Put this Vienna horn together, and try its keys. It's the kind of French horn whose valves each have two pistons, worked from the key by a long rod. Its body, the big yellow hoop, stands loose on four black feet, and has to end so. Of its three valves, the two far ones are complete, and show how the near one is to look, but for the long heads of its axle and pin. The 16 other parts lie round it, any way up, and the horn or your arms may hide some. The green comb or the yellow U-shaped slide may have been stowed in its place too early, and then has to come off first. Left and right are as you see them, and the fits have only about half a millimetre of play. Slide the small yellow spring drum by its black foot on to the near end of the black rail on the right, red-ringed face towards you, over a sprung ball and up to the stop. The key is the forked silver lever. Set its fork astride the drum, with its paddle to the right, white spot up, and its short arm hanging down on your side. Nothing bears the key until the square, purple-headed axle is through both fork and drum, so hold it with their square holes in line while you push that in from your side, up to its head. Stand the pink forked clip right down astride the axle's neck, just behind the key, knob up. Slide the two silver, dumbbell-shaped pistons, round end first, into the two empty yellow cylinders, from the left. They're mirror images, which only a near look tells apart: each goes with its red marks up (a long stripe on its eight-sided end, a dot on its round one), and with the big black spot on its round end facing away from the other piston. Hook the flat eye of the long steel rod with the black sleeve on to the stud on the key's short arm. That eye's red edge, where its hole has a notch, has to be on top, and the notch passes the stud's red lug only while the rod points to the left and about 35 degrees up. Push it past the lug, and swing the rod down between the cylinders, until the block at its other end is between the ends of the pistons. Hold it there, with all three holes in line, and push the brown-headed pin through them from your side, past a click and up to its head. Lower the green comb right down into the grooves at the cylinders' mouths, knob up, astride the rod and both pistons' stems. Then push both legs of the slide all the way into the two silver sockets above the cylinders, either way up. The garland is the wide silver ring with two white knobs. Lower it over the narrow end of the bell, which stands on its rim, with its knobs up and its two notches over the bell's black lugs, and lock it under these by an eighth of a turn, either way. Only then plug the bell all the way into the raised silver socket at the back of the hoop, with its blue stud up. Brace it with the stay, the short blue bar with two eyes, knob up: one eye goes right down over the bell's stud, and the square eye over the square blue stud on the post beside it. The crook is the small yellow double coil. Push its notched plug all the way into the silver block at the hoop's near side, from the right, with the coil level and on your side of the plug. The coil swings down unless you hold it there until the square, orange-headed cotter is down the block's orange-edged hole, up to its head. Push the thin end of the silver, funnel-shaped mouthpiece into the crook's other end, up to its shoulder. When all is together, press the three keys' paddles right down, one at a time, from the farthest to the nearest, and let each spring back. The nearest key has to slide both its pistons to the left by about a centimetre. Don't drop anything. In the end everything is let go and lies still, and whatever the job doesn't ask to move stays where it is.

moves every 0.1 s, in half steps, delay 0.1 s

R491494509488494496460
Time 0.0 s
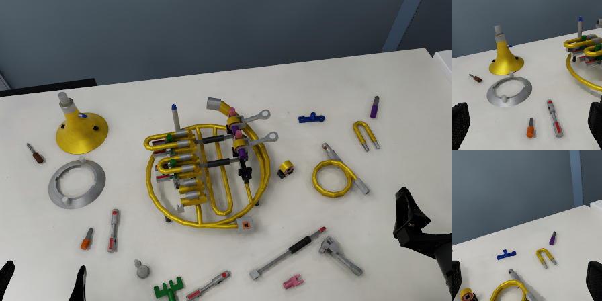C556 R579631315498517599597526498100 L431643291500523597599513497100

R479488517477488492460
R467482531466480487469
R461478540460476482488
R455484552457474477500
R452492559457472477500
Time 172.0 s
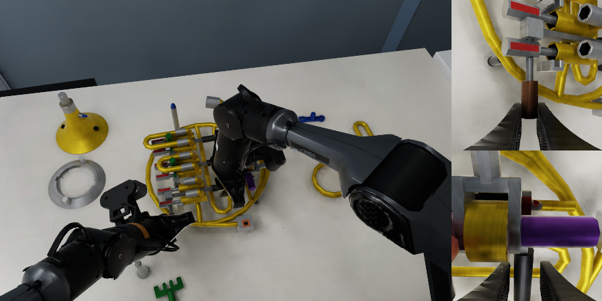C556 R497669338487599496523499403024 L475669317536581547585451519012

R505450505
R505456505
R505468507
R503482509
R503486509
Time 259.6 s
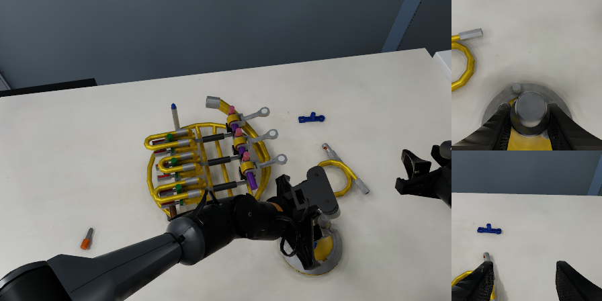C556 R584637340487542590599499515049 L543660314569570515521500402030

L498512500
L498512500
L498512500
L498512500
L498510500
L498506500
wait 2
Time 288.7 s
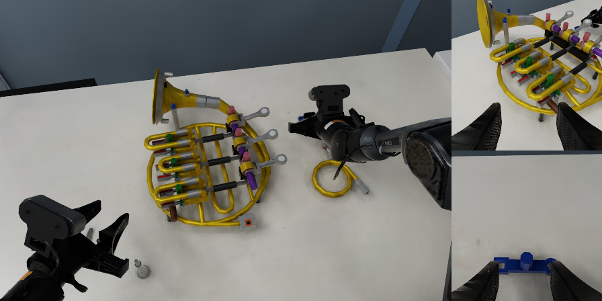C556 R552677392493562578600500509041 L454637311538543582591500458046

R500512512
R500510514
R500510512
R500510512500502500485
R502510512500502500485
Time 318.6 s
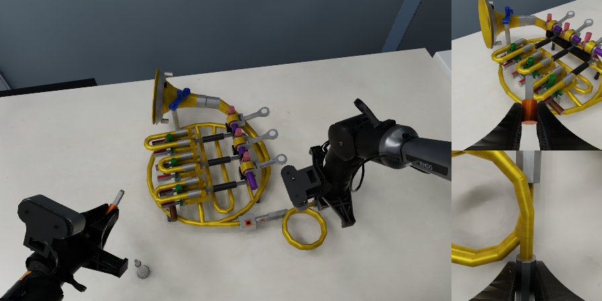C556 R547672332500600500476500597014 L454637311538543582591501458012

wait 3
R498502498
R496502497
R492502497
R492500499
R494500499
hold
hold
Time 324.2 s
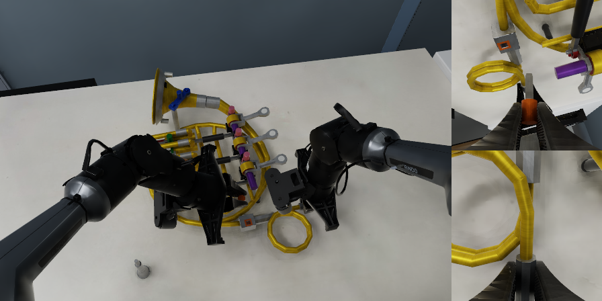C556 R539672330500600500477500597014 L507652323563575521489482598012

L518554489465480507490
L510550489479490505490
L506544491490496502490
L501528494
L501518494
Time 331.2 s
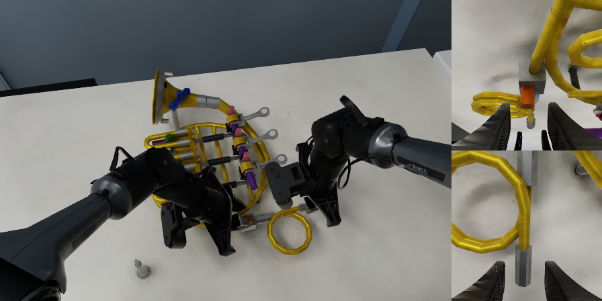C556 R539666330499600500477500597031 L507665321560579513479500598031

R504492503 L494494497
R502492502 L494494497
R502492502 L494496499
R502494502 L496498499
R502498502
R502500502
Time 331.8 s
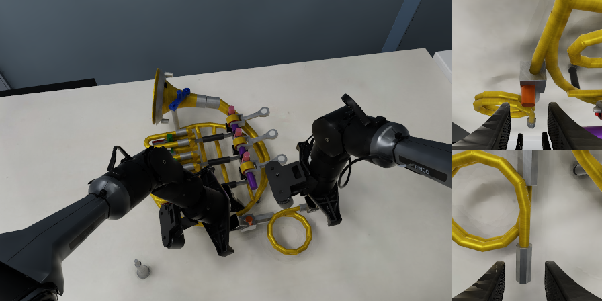C556 R539665330499600500477500597031 L506665321559579513479500598031

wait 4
R488486462498502502510 L487488508512506498500
R476472423495504503510 L474476514527514498500
R460472396503516507505 L458462524547524497500
R451484387511524508500 L449452530559528497500
R440498418524534518500 L436446534571530501500
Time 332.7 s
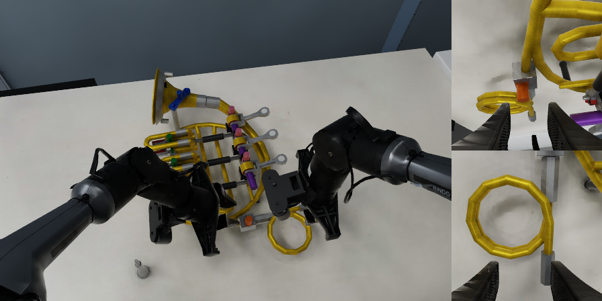C556 R535660320498600502482498598041 L501661322561577518488486598031

R432506455534538526500 L427440537580532506500
R415506487538536540500 L420440534585532513500
R401504501537534550500 L418442532586532520500
R378500493527524563500 L415446525585528527500
R359494484519516572500 L412450521584526533500
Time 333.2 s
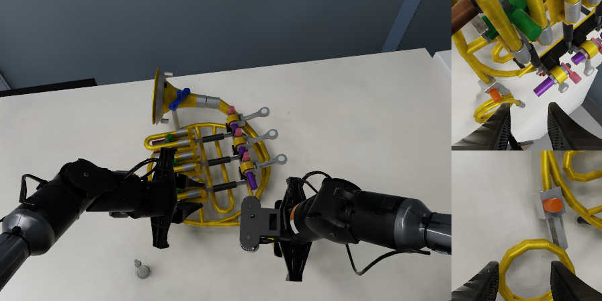C556 R520661312480595526509475596041 L485650326564565542512438578031

R350494462505502574500 L411454512581524541500
R347496446492492574500 L409456510580522547500
R350500436485482571500 L408460504575520554500
R354498437481480568500 L407464500572516558500
R368508439476476561500 L408468494567514563500
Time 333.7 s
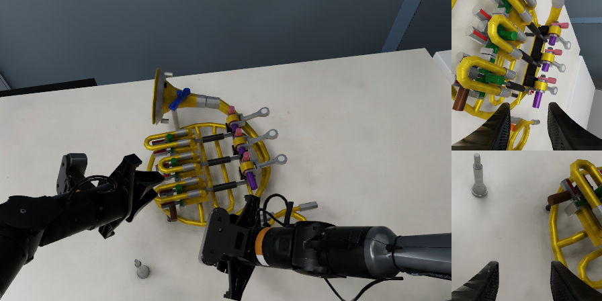C556 R491660305439574528522482596041 L467641326556554563545416532031

R381514443477470553500 L409474488564512569500
R395530469483470544500 L410478482557510574500
R407542498490470537500 L408482478555508577500
R425552511494480523500 L409486474546504580500
R438554508498488514500 L412490470542502581500
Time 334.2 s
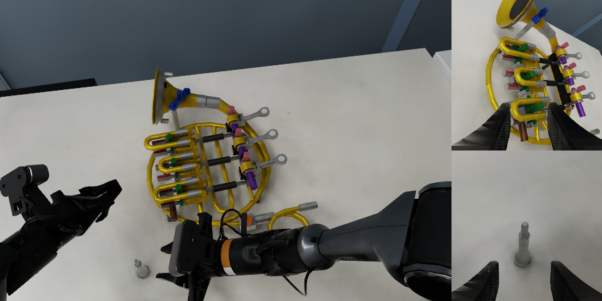C556 R469668300417555508508498600041 L449637321539547579581442495031

R460534500499494508500 L422494470533500576500
R478512497501498506500 L430498471527500571500
R489498492501498506500 L443500475519498560500
R491494493501498506500 L451500478514498551500
R491496493499498506500 L467500489507496531500
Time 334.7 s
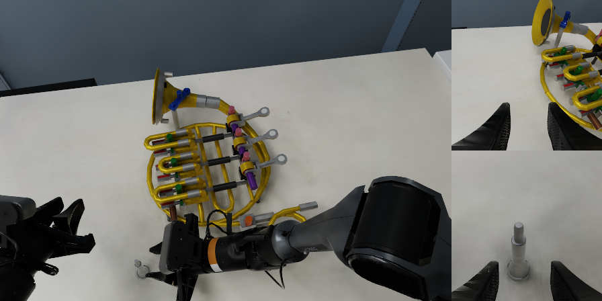C556 R464674302415553505505499600041 L436637314518543588598490485031

R491496493 L480498497503496517500
R493498493 L488496502503496507500
R497498495 L493496503
L495498503
L495496503
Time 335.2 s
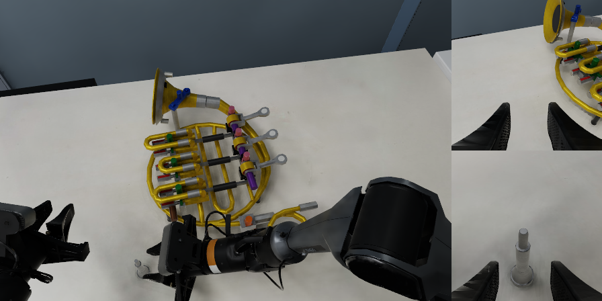C556 R463673301414551504505499600041 L433637313513543589599500486031

L498498502
hold
hold
hold
hold
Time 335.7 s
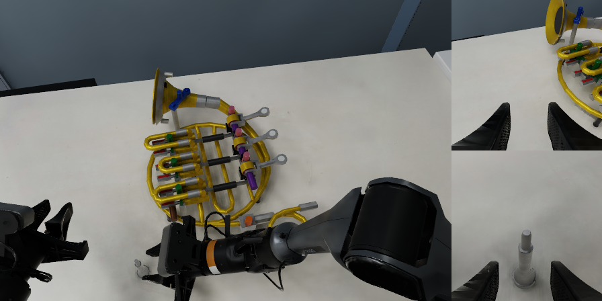C556 R463673300414550504504499600041 L432637313512542590599501487031

R492510501
R486516502
R486514502
R484510501
R482508499
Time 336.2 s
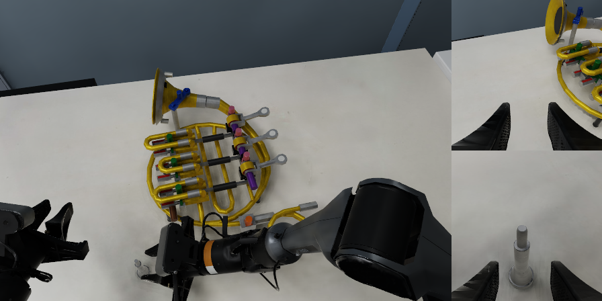C556 R461676301414551504505500600041 L432637313512542590599501487031

R482508499
R486508500
R486506502502498500485
R484506501502498500485
R486506500502500500493
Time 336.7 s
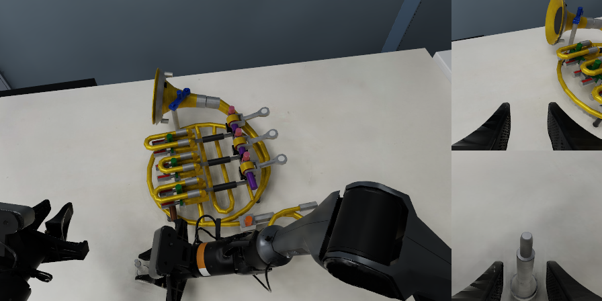C556 R458677301414550504504500600030 L432637313512542590599501487031

R492504499
R496504499
hold
hold
hold
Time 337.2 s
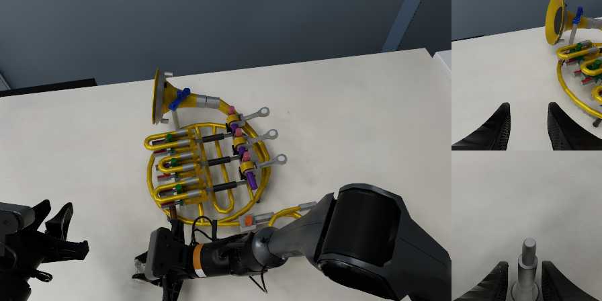C556 R457678300414550504504499600027 L432637313512542590599501487031

R500500502500500500483
R500500502500500498483
R500502502500500498491
R502502500
R502500500
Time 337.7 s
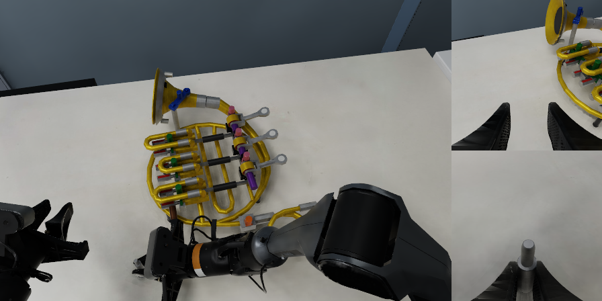C556 R456678301414550504504499600012 L432637313512542590599501487031

hold
R502500500500500500488
R502502500500500500488
R502502500500500500489
hold
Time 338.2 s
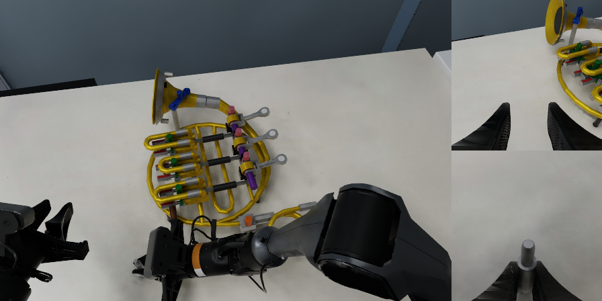C556 R457678301414550504504499600011 L432637313512542590599501487031

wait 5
R502480500
R502460500
R514426512509504495490
R527396522517506493490
R558394542529512482490
R582404555535516473490
R611432568538518463490
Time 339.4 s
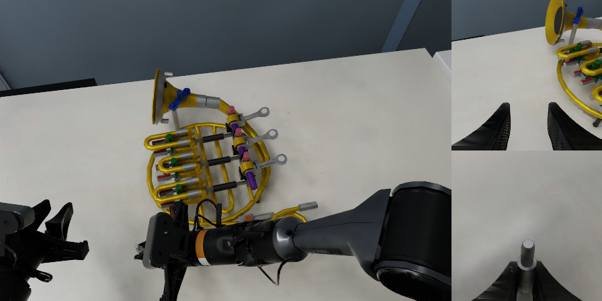C556 R462662305417554513508488599011 L432637313512542590599501487031

R626452574539520458490
R636472574536520453490
R643486569532520448490
R646498563526518447490
R649508560525516445490
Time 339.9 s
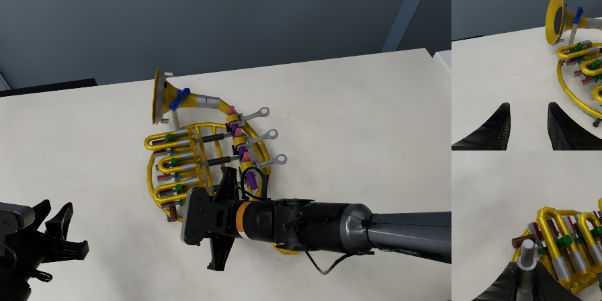C556 R487654319439570538513462592011 L432637313512542590599501487031

R652518552519516444490
R652522548513518443490
R653526544511516441490
R654526540508514438490
R655530534504514436490
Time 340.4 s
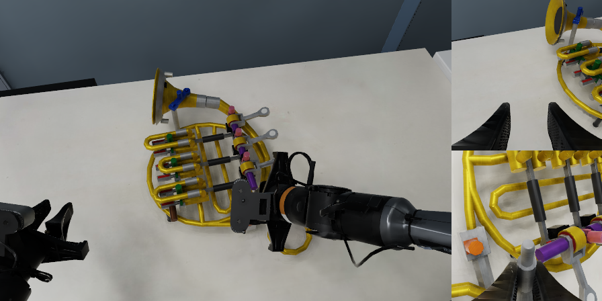C556 R517658329475583550504449586011 L432637313512542590599501487031

R655532530500512435490
R654536524494510432490
R653544520489510429490
R636548513484508435490
R620548507481506440490
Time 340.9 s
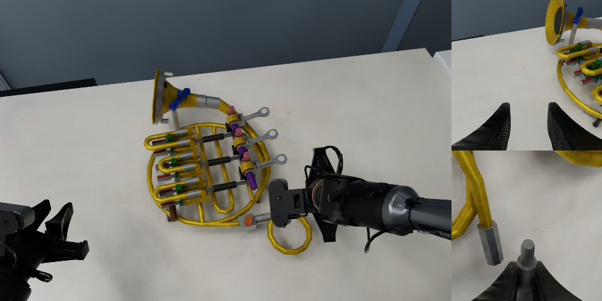C556 R546665335515586549489453587011 L432637313512542590599501487031

R579544502483502453490
R545540499484500463490
R511522496491500478490
R488506498498500490490
R486496500
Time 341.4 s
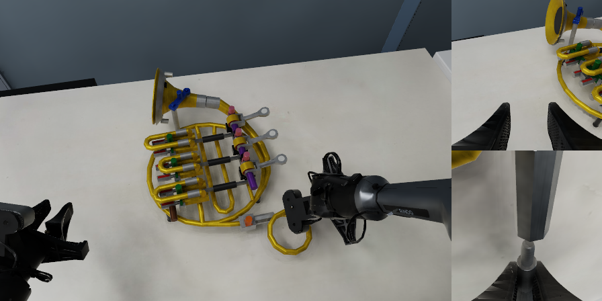C556 R559674335538584539480467592011 L432637313512542590599501487031

R490494500
R498496500
R502496500
hold
hold
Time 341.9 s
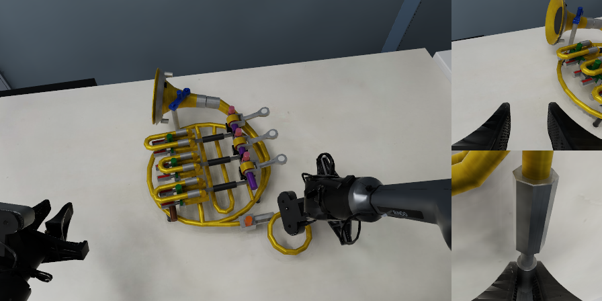C556 R557673335538583540478466592011 L432637313512542590599501487031

hold
hold
hold
hold
hold
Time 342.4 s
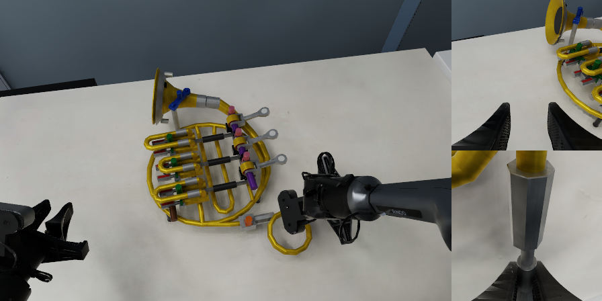C556 R557673335540583539479466592011 L432637313512542590599501487031

R498500498498500500490
R499500496498502498490
R497500495
R494500497
R492500499
R490500498
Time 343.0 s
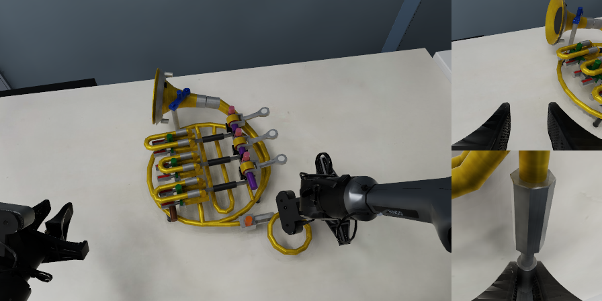C556 R556673334541583538480467592011 L432637313512542590599501487031

R494500499
hold
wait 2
R498500498
R500500498502502502490
R498500498
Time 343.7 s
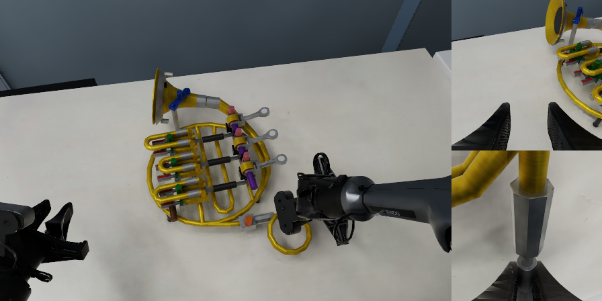C556 R556673334541583538480467592011 L432637313512542590599501487031

R496500497
R494500497
R494500497
R494500499
hold
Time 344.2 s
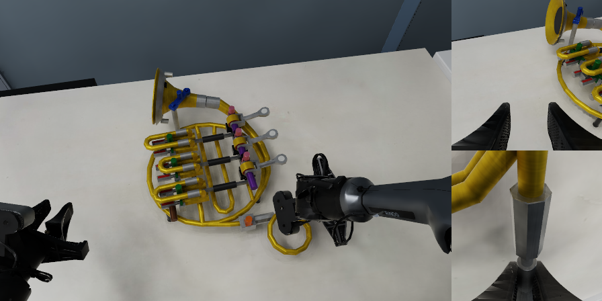C556 R555673334541583539481467592011 L432637313512542590599501487031

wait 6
R498500498
R494500497
R492500497
R490500496
R490500496
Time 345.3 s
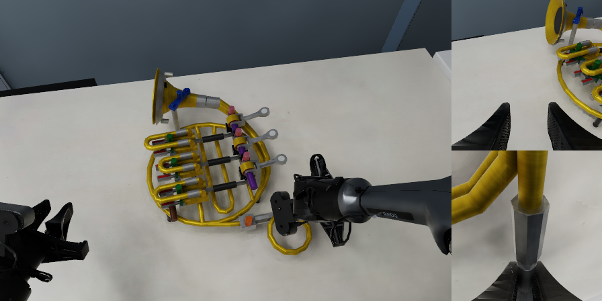C556 R553673333540583539480466592011 L432637313512542590599501487031

R490500496
R490500496
R492500497
R494500497
hold
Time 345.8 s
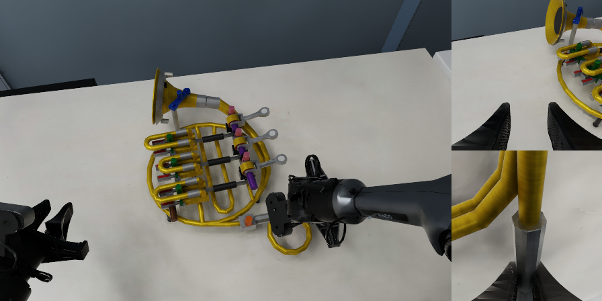C556 R552673333541583539480466592011 L432637313512542590599501487031

hold
hold
hold
R500500500
hold
R498500500
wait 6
R502500500
R502500500500500500514
R502500500500500500512
R502500500500500500509
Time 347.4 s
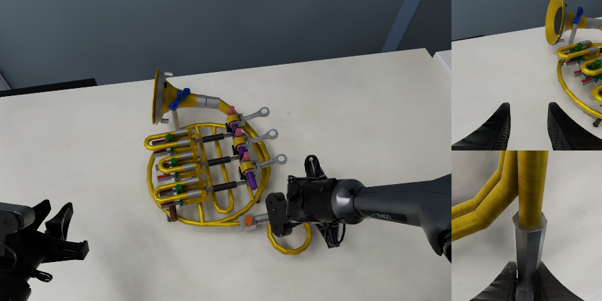C556 R551673333541583539481467592018 L432637313512542590599501487031

hold
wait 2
R498492498
R493486493
R488472488
R482458483
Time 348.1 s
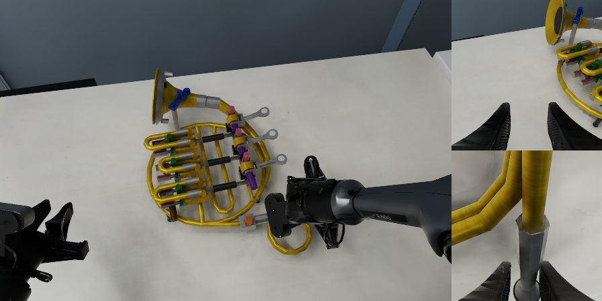C556 R551672332541583538481467592023 L432637313512542590599501487031

R490466486
R497478491
R503490496
R502492498
R502492498
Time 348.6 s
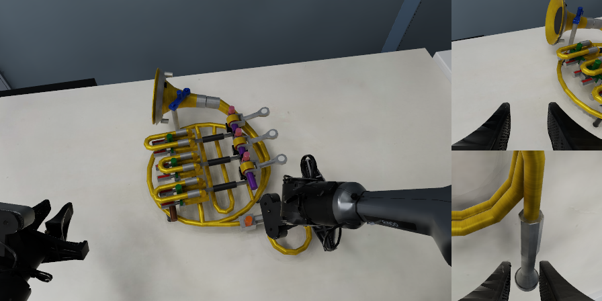C556 R548668330540583539481467592023 L432637313512542590599501487031

R502492498
R502494500
hold
hold
hold
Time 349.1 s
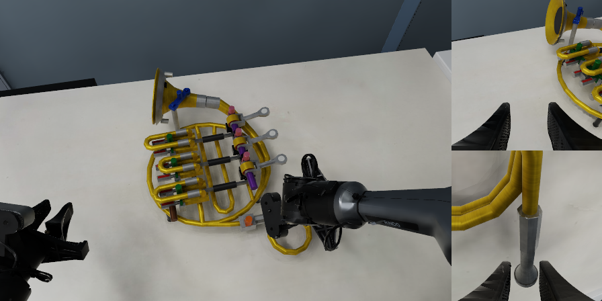C556 R549668330541583539481467592023 L432637313512542590599501487031

hold
R491482509503510507477
R483464520506520513477
R471456532508534526491
R467456539509544532500
R458458548508552540500
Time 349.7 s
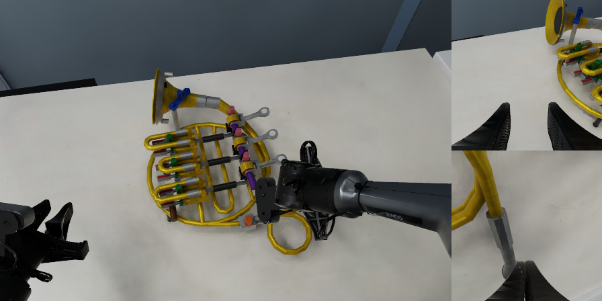C556 R544662334538585537494462592000 L432637313512542590599501487031

R453458555509560546500
R450462563506564552500
R449466569506564554500
R448466575503564555500
R449466581503564555500
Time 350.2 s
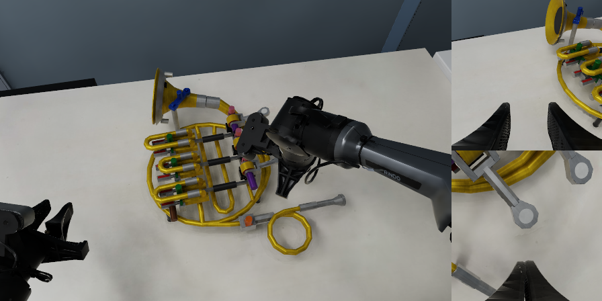C556 R533652346520593531543463582000 L432637313512542590599501487031

R452466588503562557500
R455466592503562557500
R460472597503560557500
R464476602503558557500
R472490599502550551500
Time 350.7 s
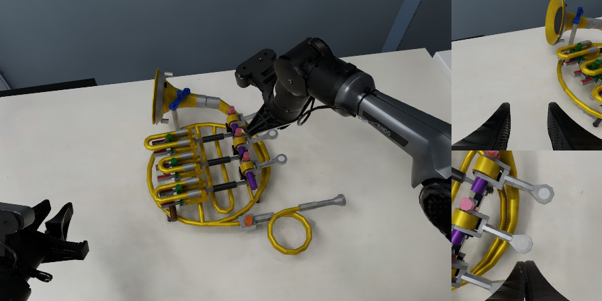C556 R523644363496595530583486554000 L432637313512542590599501487031

R477500594503544547500
R485528581502536537500
R491548569502532529500
R494558550503522517500
R499560534503512509500
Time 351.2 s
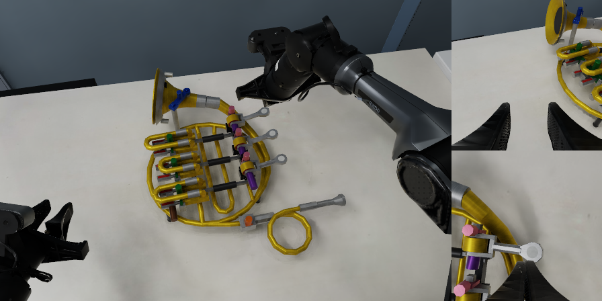C556 R519647378481592533595509531000 L432637313512542590599501487031

R501542520503506505500
R504528513
R504516511
R506510511
R507510509
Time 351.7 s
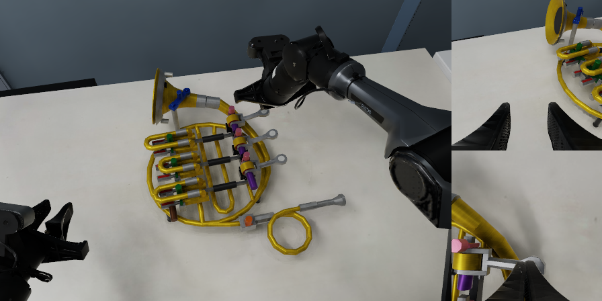C556 R518652380479592534595511528000 L432637313512542590599501487031

R505510507
R503508505
R502504502
hold
hold
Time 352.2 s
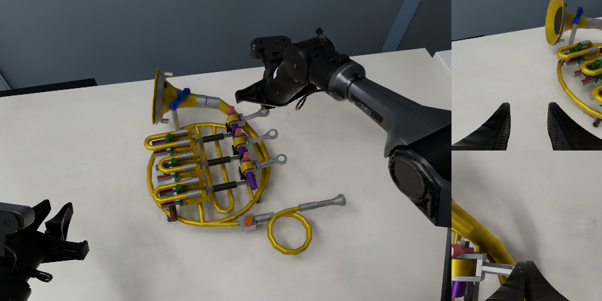C556 R519654381479591535596511527000 L432637313512542590599501487031

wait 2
R500506500
R498512500
R498516500
R498518500
R498514500
R496512499
R496514499
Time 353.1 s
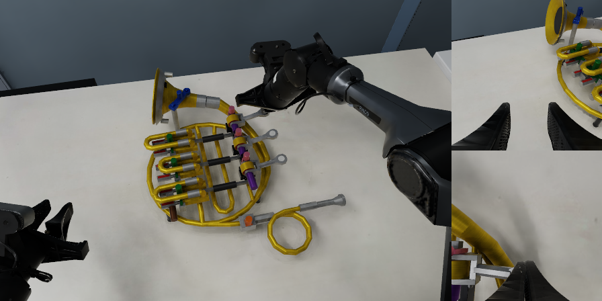C556 R519657381479591535596511526000 L432637313512542590599501487031

R496518499
R498522500
R498526498
R498526498
R498528498
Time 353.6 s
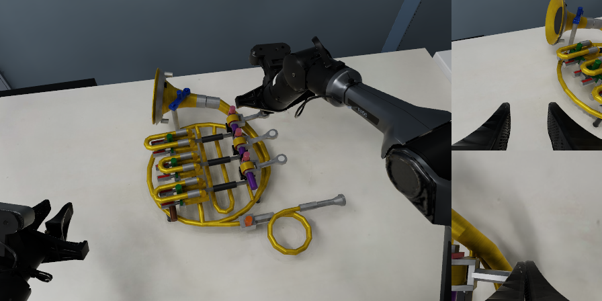C556 R519659382479591536596512526000 L432637313512542590599501487031

R499528496
R499528496
R499528496
R497528495
R499528496
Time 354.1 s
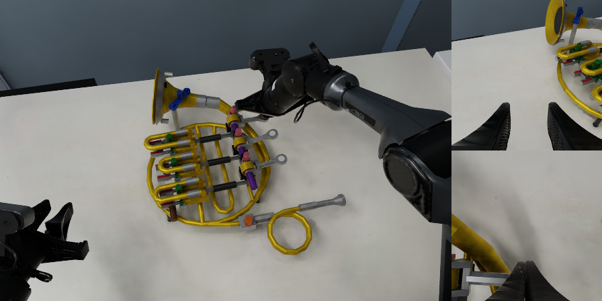C556 R519662382479591536596512526000 L432637313512542590599501487031

R499530496
R497532495
R499528494
R499524494
R500500500500500500500
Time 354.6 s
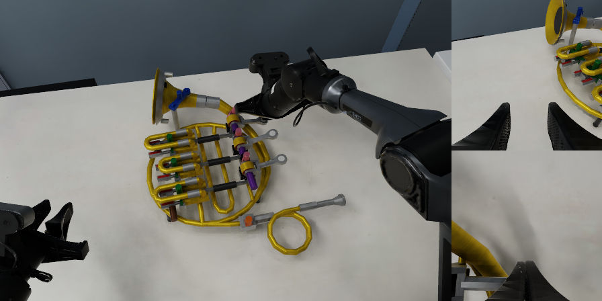C556 R519664383478590537596512525000 L432637313512542590599501487031

hold
hold
hold
R501508496
R499514492496498497500
R499516492
R500520490496498497500
R500524488495498495500
R500524488495498495500
R500500500500500500500
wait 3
R501484494
R502466490496498497500
R502448484495498495500
